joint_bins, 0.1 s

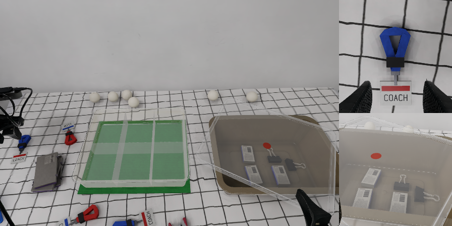R joints 5 0 3 4 19 -6, 177 -274 145, 94 10 -33, 12 -99 3, 100. L joints 30 114 -79 -9 48 23, 379 491 73, 20 5 -98, 20 -98 -1, 42. Camera 13 18 546, 69 2 -73, 0 -100 -3

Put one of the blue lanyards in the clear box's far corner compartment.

128 128 128 128 128 128 255 128 129 127 128 128 128 105
